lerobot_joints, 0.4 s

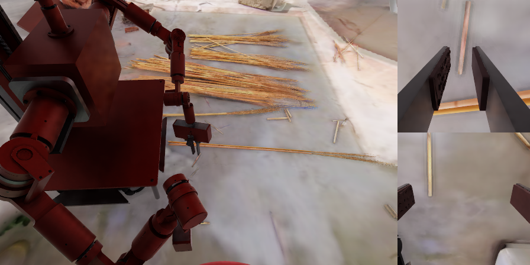R joints 141 -57 -103 -102 51 141 26, 322 -414 218, 3 -2 -100, 1 -100 2, 94. L joints -149 -106 -149 -62 -61 49 17, 368 -12 52, 11 -18 -98, -91 39 -17, 20. Camera 352 -623 951, 3 63 -78, 100 -5 0
{"right_j1.pos": 141.0, "right_j2.pos": -57.3, "right_j3.pos": -102.6, "right_j4.pos": -102.4, "right_j5.pos": 51.1, "right_j6.pos": 140.7, "right_j7.pos": 25.9, "right_grip.pos": 100, "left_j1.pos": -149.1, "left_j2.pos": -105.9, "left_j3.pos": -148.6, "left_j4.pos": -62.1, "left_j5.pos": -61.5, "left_j6.pos": 48.8, "left_j7.pos": 16.5, "left_grip.pos": 21}

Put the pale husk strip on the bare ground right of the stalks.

{"right_j1.pos": 141.0, "right_j2.pos": -57.3, "right_j3.pos": -102.6, "right_j4.pos": -102.4, "right_j5.pos": 51.1, "right_j6.pos": 140.7, "right_j7.pos": 25.9, "right_grip.pos": 100, "left_j1.pos": -154.5, "left_j2.pos": -93.5, "left_j3.pos": -152.5, "left_j4.pos": -73.6, "left_j5.pos": -61.0, "left_j6.pos": 48.8, "left_j7.pos": -11.9, "left_grip.pos": 41}
